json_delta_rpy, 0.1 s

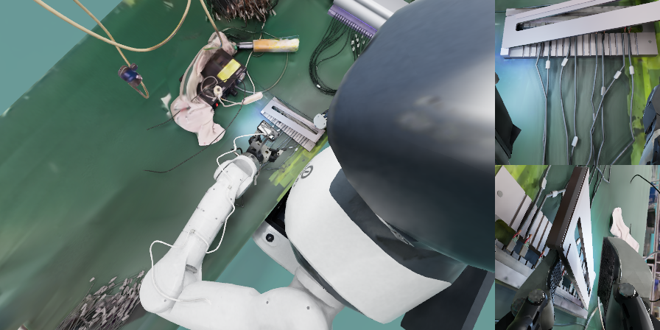R 143 -289 98, 31 88 -36, 39 23 89, 29. L 254 -118 168, -7 -86 -50, -100 8 0, 100. Camera 192 121 940, 10 -13 -99, -81 -59 -1

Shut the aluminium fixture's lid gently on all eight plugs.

{"right": {"position": {"x": -2.6, "y": -0.1, "z": -10.4}, "rotation": {"roll": -1.7, "pitch": -2.0, "yaw": 1.6}, "grip": 0.23}}
